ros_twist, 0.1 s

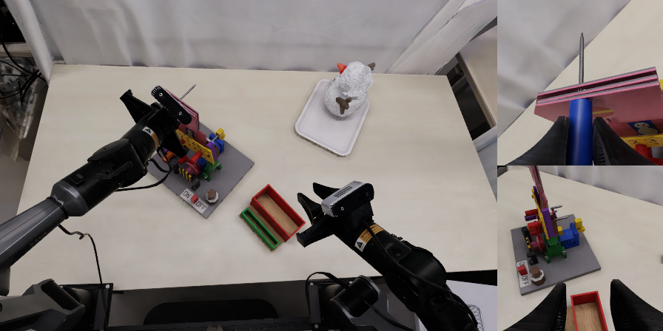R 187 -183 309, 72 44 -54, 53 -85 1, 31. L 385 107 274, 82 -18 -55, -50 -69 -53, 17. Camera -3 0 859, 41 -11 -91, -2 -99 11

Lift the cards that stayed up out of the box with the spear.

right_twist: {linear: {x: 0.000, y: 0.000, z: 0.000}, angular: {x: 0.00, y: 0.00, z: 0.00}}
right_gripper: {position: 0.032}
left_twist: {linear: {x: 0.000, y: 0.000, z: 0.000}, angular: {x: 0.00, y: 0.00, z: 0.00}}
left_gripper: {position: 0.000}
